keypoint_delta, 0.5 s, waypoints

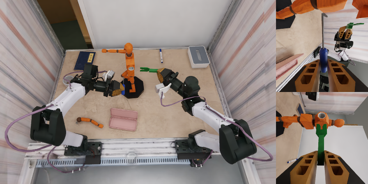R 108 661 495, -72 -3 69, 1 -100 -4, 14. L -87 723 426, 95 32 0, 32 -94 7, 15. Camera 939, 0 87 50, 100 0 0

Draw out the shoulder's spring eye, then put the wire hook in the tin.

R500500500500486499500514500 L515475485503469500519443504
